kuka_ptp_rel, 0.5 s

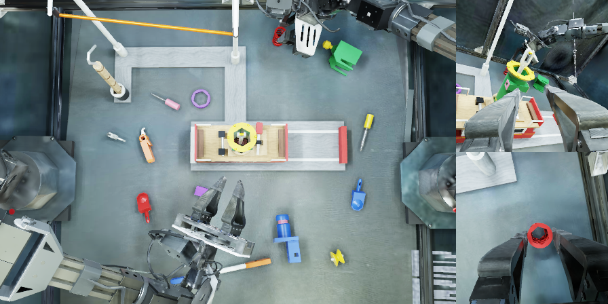R joints -51 23 11 31 38 -64, 339 -103 47, 6 48 -87, 99 -14 0, 26. L joints -28 29 6 83 97 -157, -5 10 199, 95 -31 -1, -27 -82 51, 26. Camera -3 4 857, 8 2 -100, 1 -100 -2

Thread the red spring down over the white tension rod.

R: PTP_REL {A1 2.89, A2 -9.41, A3 -0.39, A4 -7.39, A5 4.57, A6 6.26}
R: GRIP(0.0)
L: GRIP(26.6)
